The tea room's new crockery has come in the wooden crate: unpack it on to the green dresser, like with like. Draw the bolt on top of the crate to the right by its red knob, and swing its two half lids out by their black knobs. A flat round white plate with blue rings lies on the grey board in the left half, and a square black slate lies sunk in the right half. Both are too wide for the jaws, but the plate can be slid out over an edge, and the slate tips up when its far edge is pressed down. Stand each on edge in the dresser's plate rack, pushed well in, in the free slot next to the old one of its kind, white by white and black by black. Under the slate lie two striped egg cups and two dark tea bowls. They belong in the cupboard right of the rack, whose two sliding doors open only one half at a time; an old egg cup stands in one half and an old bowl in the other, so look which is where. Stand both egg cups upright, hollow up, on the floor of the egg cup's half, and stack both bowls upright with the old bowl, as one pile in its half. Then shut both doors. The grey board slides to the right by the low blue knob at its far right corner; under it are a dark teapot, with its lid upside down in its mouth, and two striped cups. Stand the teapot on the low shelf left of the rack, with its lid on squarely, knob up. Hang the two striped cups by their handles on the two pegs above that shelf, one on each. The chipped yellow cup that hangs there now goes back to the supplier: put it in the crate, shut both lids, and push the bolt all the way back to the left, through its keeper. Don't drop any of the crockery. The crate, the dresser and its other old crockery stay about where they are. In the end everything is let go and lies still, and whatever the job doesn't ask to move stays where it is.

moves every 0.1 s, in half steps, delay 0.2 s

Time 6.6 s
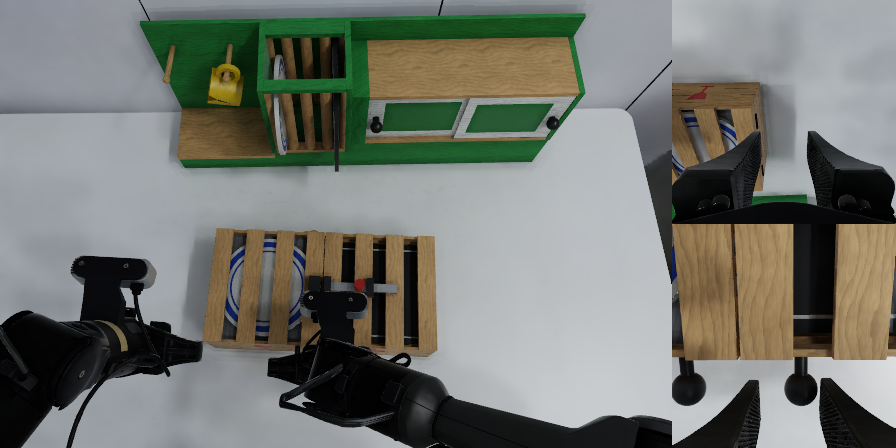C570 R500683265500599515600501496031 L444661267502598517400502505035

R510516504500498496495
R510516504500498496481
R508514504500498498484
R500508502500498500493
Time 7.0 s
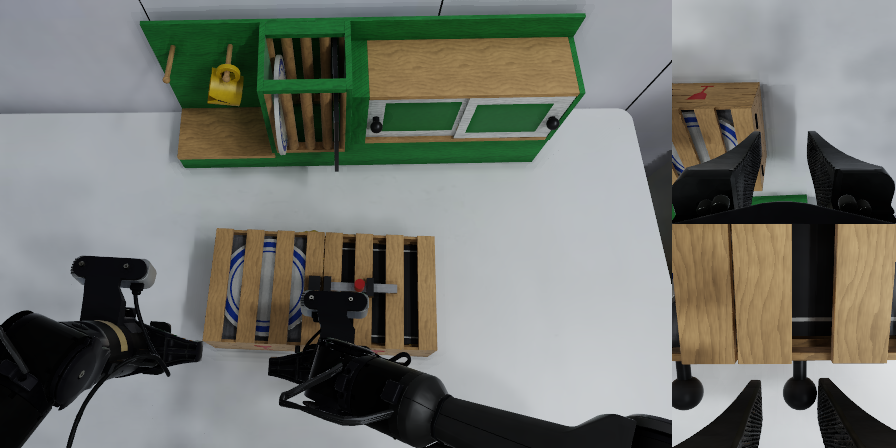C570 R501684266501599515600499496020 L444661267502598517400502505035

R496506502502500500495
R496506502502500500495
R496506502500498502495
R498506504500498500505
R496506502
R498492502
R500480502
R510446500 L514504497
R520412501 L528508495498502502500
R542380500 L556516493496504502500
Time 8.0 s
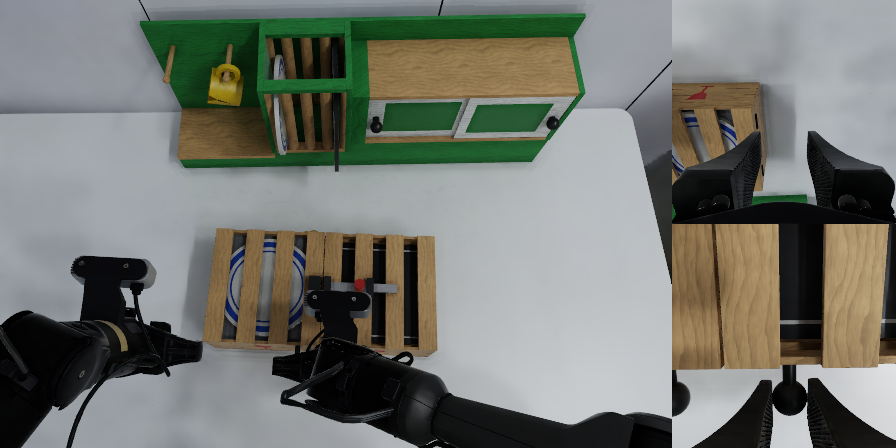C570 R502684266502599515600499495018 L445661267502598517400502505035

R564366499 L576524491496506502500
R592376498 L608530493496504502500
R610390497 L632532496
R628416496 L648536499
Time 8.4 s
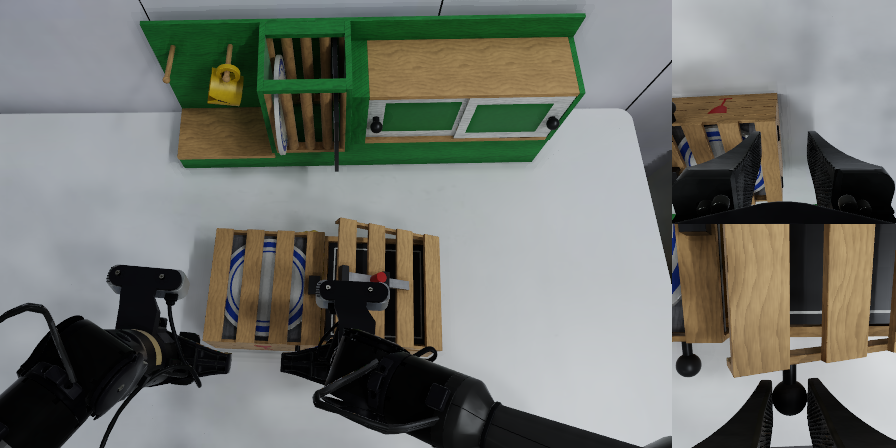C570 R508666266500599515600501496018 L455664264501599513400499509035

R640438496 L652536497506494496500
R650468497502500494500 L632548502506490494500
R656490495502500492500 L610558507508490492500
R654522495500500490500 L567566515506492494500
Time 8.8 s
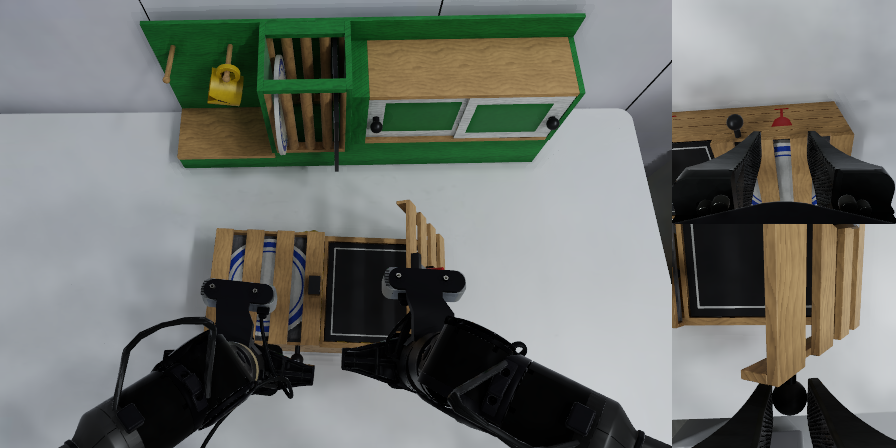C570 R527654265497599515600504496018 L478671262499599514400498508035

R650546495499500488500 L537570520504496494500
R634574496498500490500 L519556521
R614590499 L509548516
R582604502 L501530512502500498491
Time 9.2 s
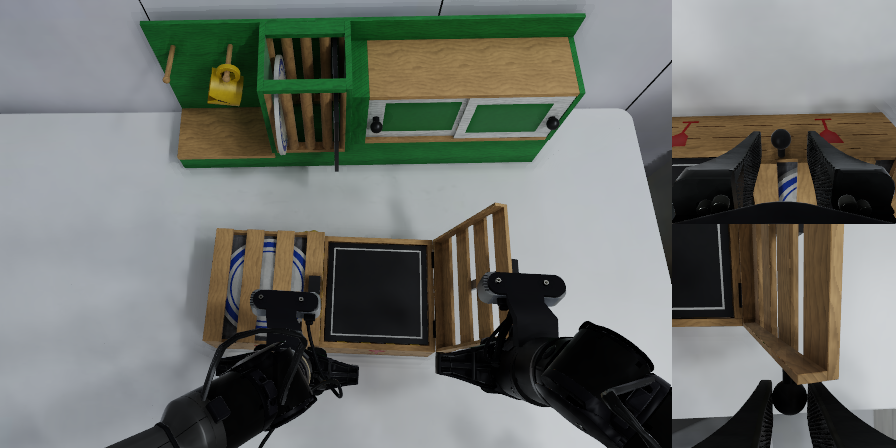C570 R552659264503599515600498495018 L486681263501599516400500505035

R558610503504496504500 L500518510500498500491
R532600503504498506500 L500510508500498500481
R516592503504498504500 L500508506500498500485
R504568504 L502506506500498498492
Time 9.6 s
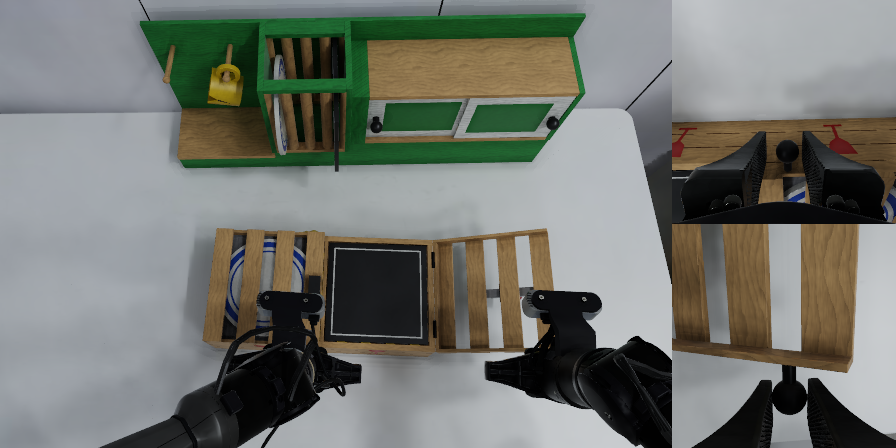C570 R565678264504599515600497495018 L486685264501599516400500505020

R498548504 L504506508502498498495
R496524502 L502494508502498498495
R496508502 L500480506500498498495
R498502502502498502517 L492446506500500498505
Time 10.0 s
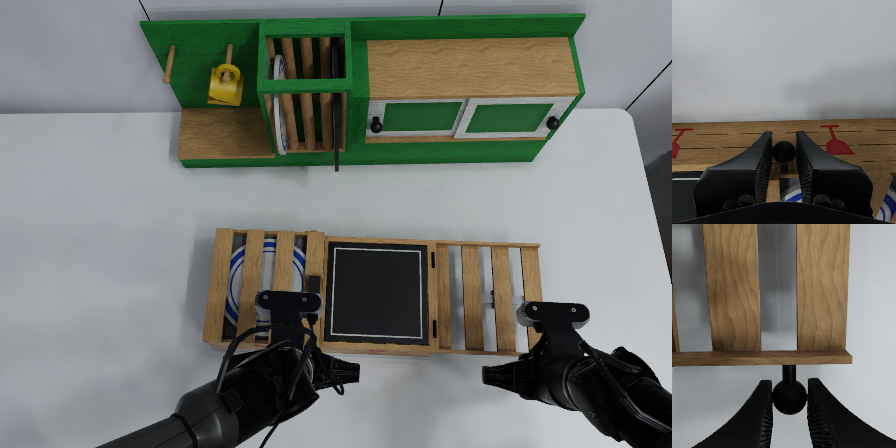C570 R566687264503599515600498495018 L486685264501599516400500505018

R498504502502498502517 L484412505
R498502500500498502510 L460382508
R502502494 L440374507
R502500492 L413384510
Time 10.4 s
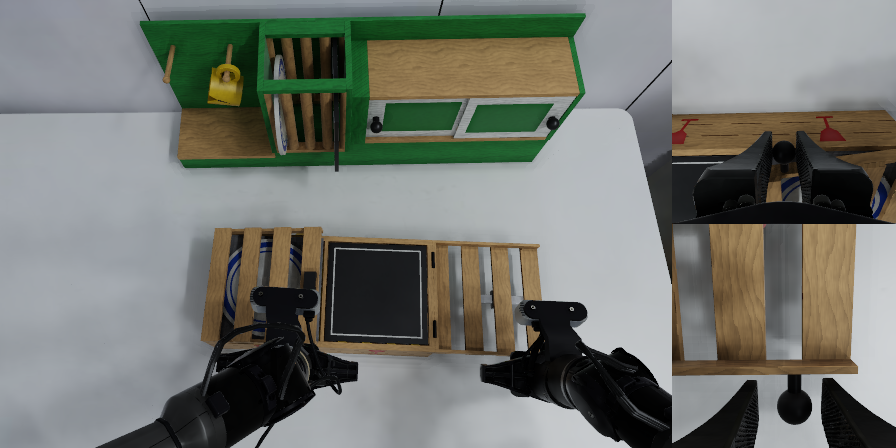C570 R565688265501598518600500496033 L484675264501599516400501505018

R502500492 L395398511
R500500492 L379422512502498502500
R500500494 L367442512
L359470512
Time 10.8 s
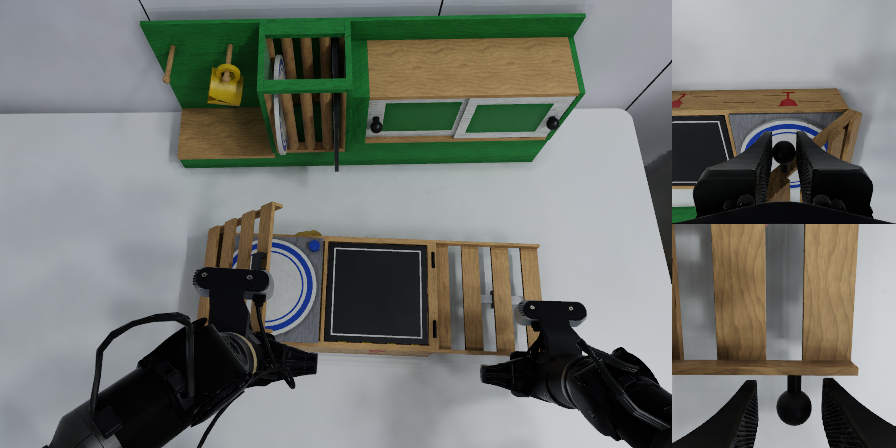C570 R565688265501599517600499497033 L470658264502599515400502505018

L355492513
L359522514
L367542514
L385566515506502500500
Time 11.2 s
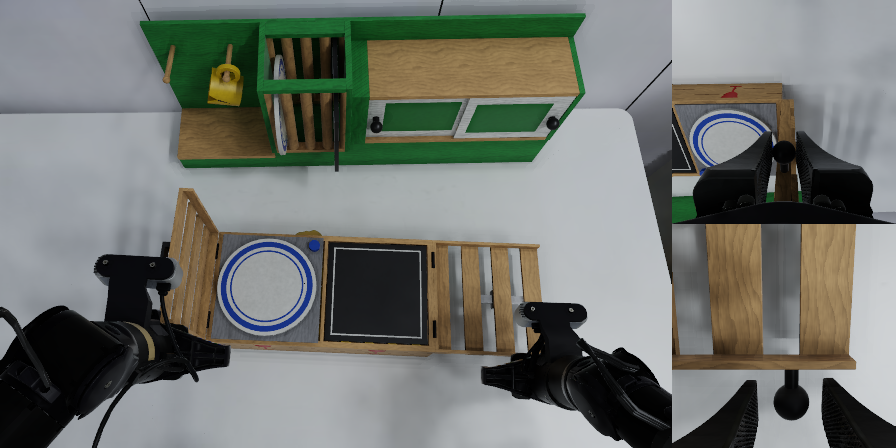C570 R566688264501599516600499496033 L446655265501599515400500504018

L401580515506502498500
L423596516506502496500
L437610515506502498500
L459606514506504498500
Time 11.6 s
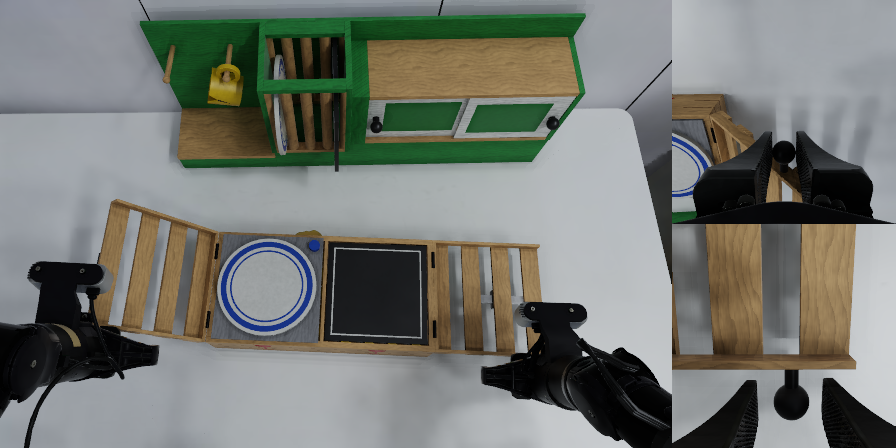C570 R566688264501599516600499496033 L427668266500599514400499504018

L477598513506502498500
L491572514506502498500
L497552512506502498500
L499526512506502498500
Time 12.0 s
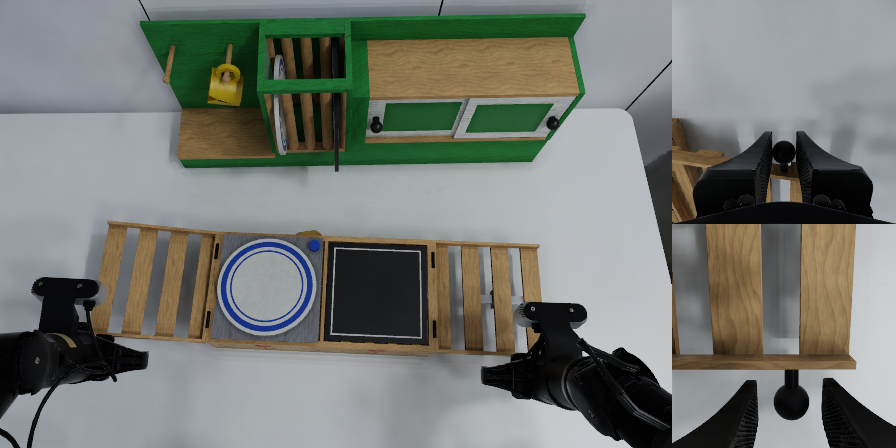C570 R566688264501599516600499496033 L422685266500599514400500504018

L501510512506502498500
L501502512506502500517
L501502512506502500517
L502502508504500500510
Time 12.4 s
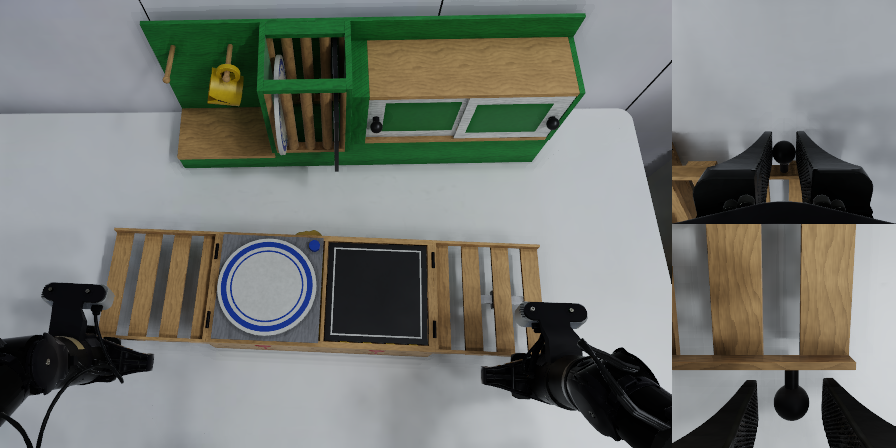C570 R566688264501599516600499496033 L422688266501599515400500504023

hold
hold
hold
hold
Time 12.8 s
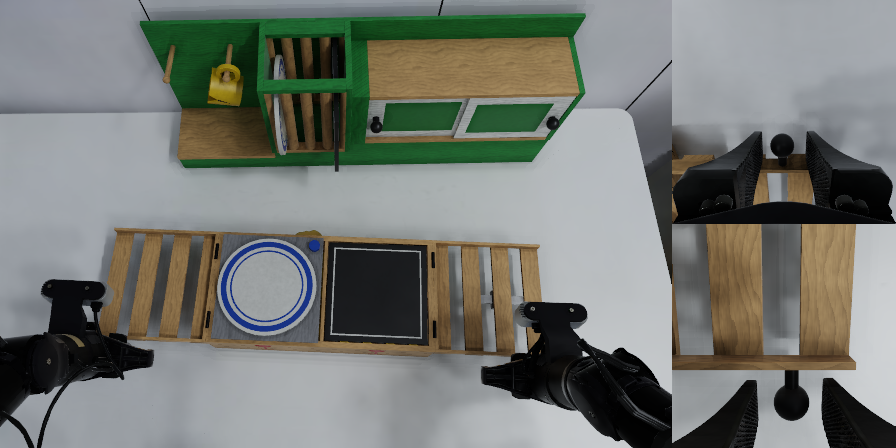C570 R566688264501599516600499496033 L422688268501599517400500504033

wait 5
R500488500 L498486500
R500474500 L498472500
R494444502506508506500 L512438505500504498500
R486418507511516515500 L525408513500508496500
R469428513524534535500 L572420535500520490494
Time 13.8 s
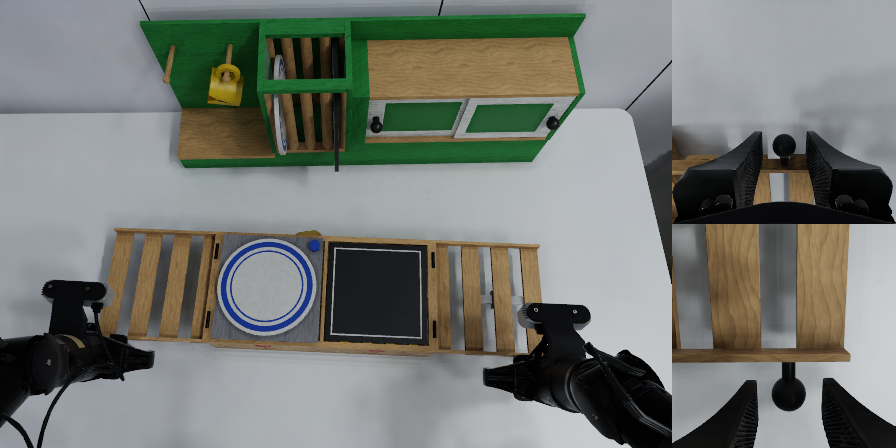C570 R566685263501599516600500495033 L422686267501599517400500505033

R455448514534550552500 L614444549501530486494
R445470518537560564500 L643466561501530482491
R441482517535566570500 L653478565499528480494
R435484519529564575500 L655482565499522480492
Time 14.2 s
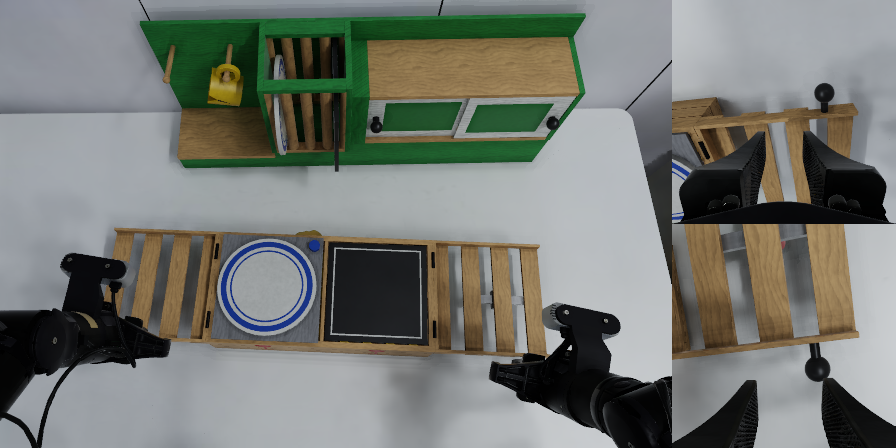C570 R560676263484593532594524475033 L438676274510598516402506521025

R429482521524562581500 L655484565499520478494
R419476524516560581500 L657482563501516478492
R415472528508558580500 L655482563501514476494
R409474528503560572500 L657480563501510476493
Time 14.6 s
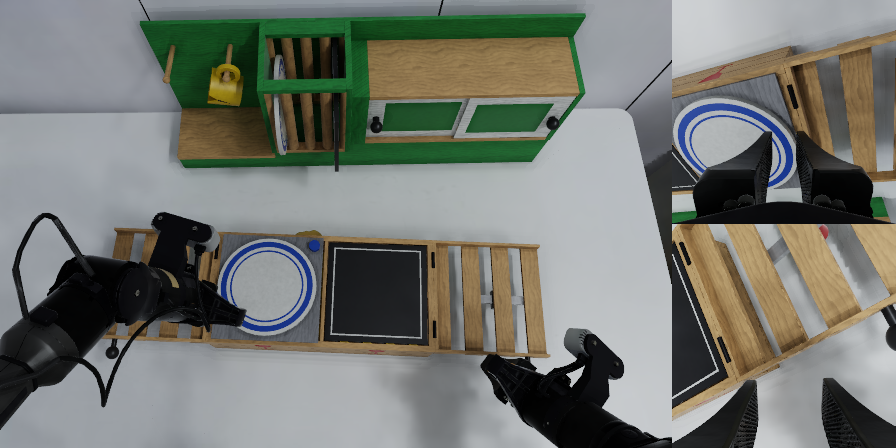C570 R548675264462577552562563453033 L463675286522596514407517534015

R409484522497560562500 L655478563501508474500
R421488520504560544500 L651480561501506474500
R429486523513558533500 L647480559501506474500
R439480525521552523500 L628498546501504480493
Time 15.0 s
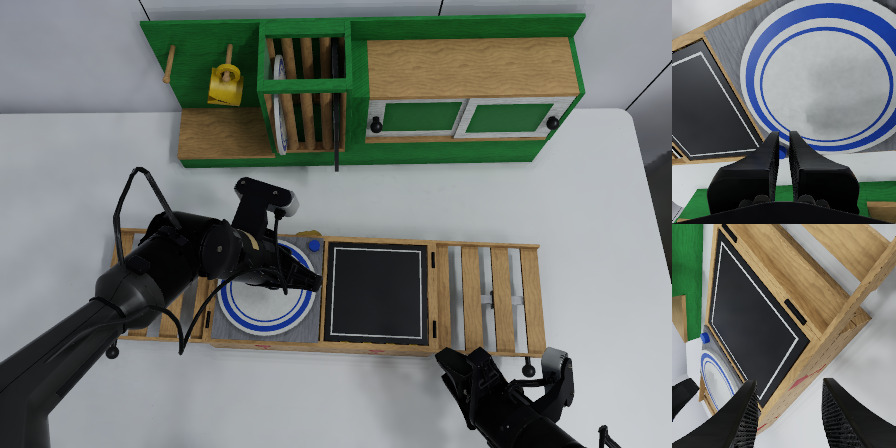C570 R533674264454563562521576439033 L489674297536592514413528540007

R449482520525544517500 L609516531501502484493
R471484515520528511500 L581534516500500490500
R488488509512516507500 L564542511502498492500
R494490508506506502500 L542532510502498494500
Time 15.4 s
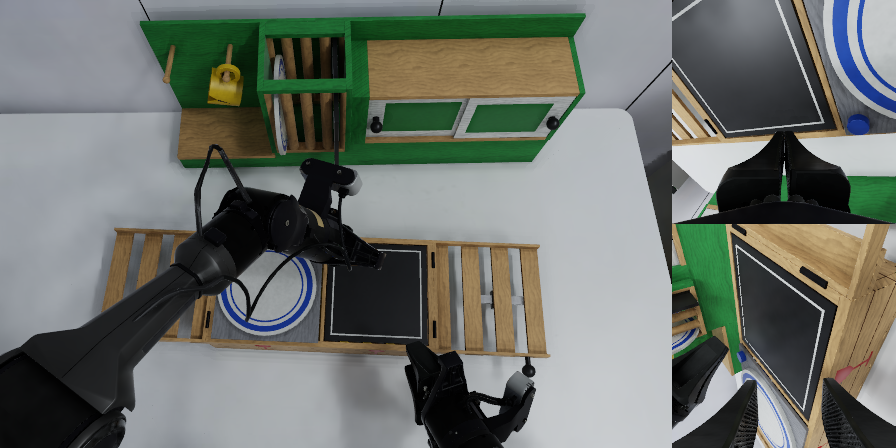C570 R524673266466552578500583444033 L507678302543589512416535542000

R496494506 L526520511504496496500
R494494506 L515510513504498496500
R494494506 L511510513
R494494504 L508512508
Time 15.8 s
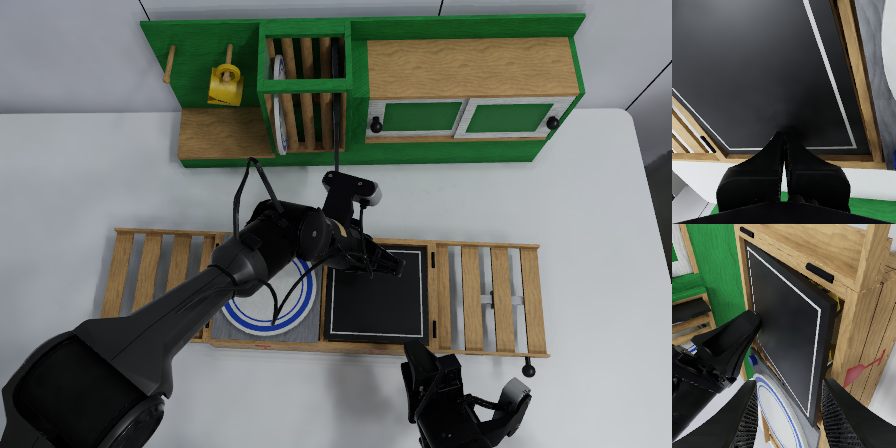C570 R524673267467551579497583445033 L512685302544589513416536541000

R498496504 L506512506
L504504506
L504500504
L502498502
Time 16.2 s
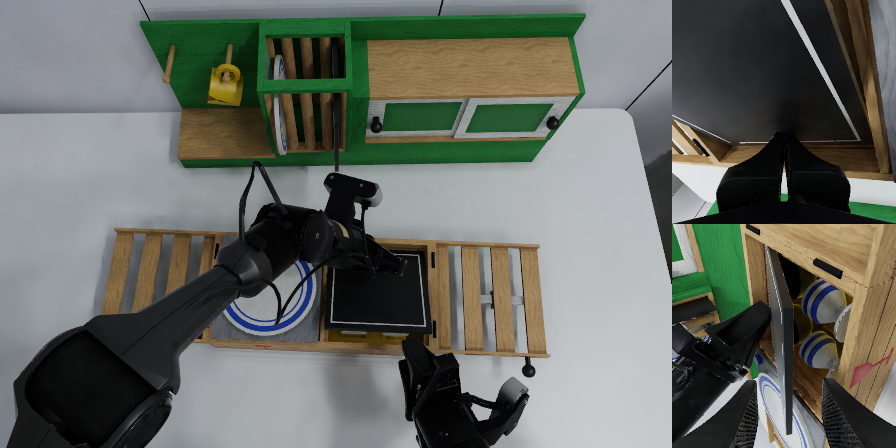C570 R524672268468550580497584446033 L512687303545588514416536541000

L502496502
L502496502
L502496502
L502496502
L502496502
hold
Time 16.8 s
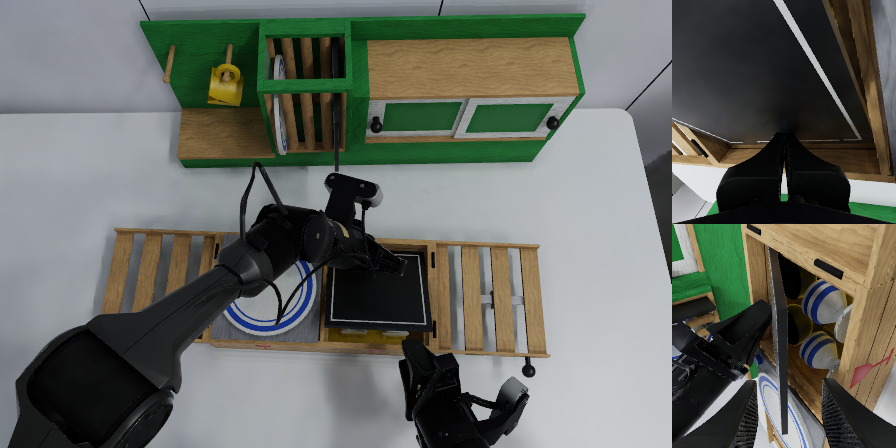C570 R524672268468550580497584446033 L512688303545588514416536541000

hold
hold
hold
hold
hold
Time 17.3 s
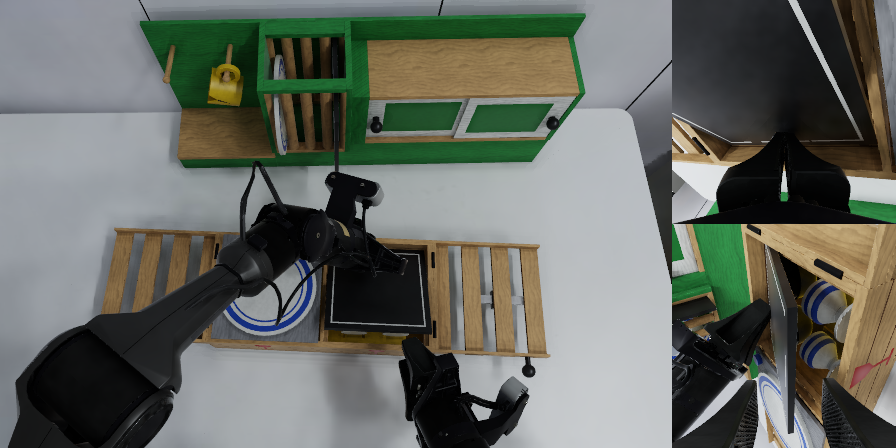C570 R524672268468550580497584446033 L513687303545588514416536541000

hold
R496506510506500500500
R491514520510500498500
R486522537516502501500
R484526549520502503500
R479524555514500505500
